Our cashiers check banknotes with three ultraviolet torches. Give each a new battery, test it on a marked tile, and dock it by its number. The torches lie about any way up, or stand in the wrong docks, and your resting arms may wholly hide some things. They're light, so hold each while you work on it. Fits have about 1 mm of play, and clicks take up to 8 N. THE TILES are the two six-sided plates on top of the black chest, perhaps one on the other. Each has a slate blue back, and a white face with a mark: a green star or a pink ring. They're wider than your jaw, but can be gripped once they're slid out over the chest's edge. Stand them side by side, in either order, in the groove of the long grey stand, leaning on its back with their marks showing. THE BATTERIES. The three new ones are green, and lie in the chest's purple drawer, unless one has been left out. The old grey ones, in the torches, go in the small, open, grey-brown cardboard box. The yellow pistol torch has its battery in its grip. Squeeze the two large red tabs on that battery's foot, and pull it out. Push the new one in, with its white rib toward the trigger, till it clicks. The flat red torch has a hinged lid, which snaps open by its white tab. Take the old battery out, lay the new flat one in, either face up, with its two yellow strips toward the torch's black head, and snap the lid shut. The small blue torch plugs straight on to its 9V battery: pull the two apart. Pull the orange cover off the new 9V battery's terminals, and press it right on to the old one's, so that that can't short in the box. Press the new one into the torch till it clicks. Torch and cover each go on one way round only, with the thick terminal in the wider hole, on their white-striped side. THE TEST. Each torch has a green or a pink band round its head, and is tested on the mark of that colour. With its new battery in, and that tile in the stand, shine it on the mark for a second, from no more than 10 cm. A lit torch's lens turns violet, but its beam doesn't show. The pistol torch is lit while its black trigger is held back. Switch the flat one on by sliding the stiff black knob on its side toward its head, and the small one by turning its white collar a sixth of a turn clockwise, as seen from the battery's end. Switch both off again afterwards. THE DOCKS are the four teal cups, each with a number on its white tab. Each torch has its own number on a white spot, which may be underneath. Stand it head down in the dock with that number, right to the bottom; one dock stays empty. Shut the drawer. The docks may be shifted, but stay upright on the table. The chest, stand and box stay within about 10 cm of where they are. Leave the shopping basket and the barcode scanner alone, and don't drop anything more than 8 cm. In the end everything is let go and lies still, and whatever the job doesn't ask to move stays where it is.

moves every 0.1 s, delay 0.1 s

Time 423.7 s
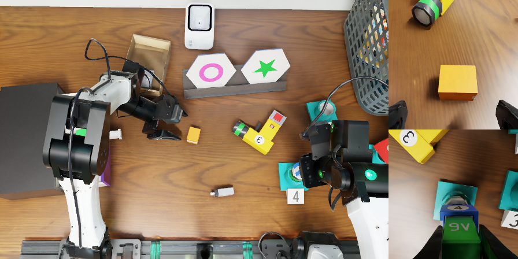C570 R570690295499594533598494520027 L495715326581556480477499403071

R501506500
R501507501
R501506501
R501506501
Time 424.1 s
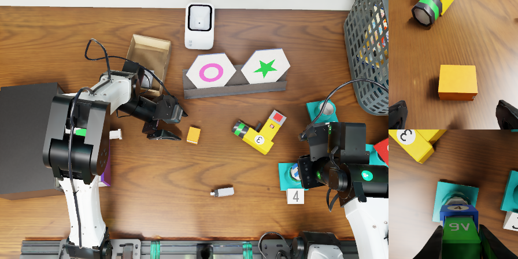C570 R571693295499594533598494520027 L495715326581556480477499403071

R501507501
R501507500
R501507500
R501508501
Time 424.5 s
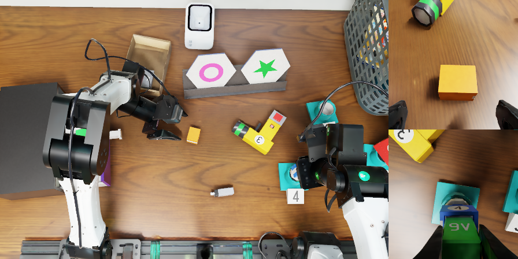C570 R571695296499594533598494520027 L495715326581556480477499403071

R501509501
R500500500500500500490
hold
hold
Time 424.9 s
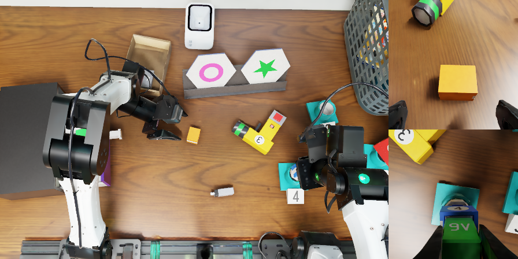C570 R571695296499594535598494520027 L495715326581556480477499403071

hold
R500500501500500500524 L499501500501501501500
R500500501500500500524 L498501500
R500500500500500500519 L498501500
hold
R500487497
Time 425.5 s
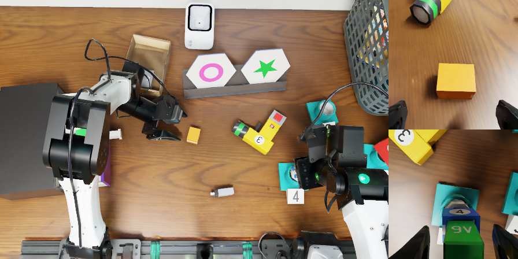C570 R571695296499594535598494520049 L495715325580556480477498403071

R500474495
R497462497502496501500
R494458501505491502500
R489471501505484503500
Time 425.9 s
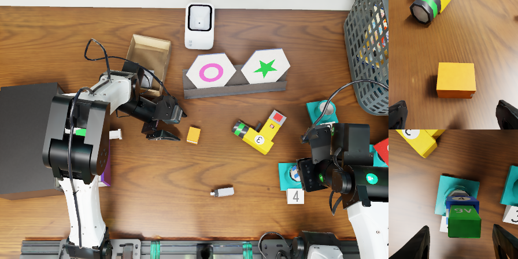C570 R570688293497595532597495522049 L494715325580556480477498403071

R484483501505479504500
R481493499504476505500
R479496499504474506500
R479498498504473506500
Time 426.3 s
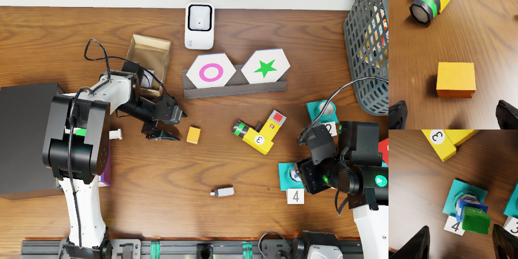C570 R567684293489594534593498537049 L494715325580557480476499403071

R478501497504472506500
R478504497503472507500
R477508496502472507500
R477510496501472507500
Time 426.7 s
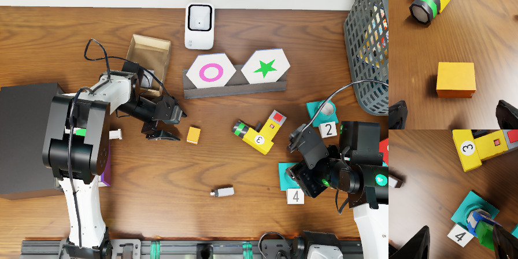C570 R560684293473591532578501563049 L494715325580557480476499403071

R477511496502472507500
R477512496502472507500
R477513495502472507500
R476514494502472507500
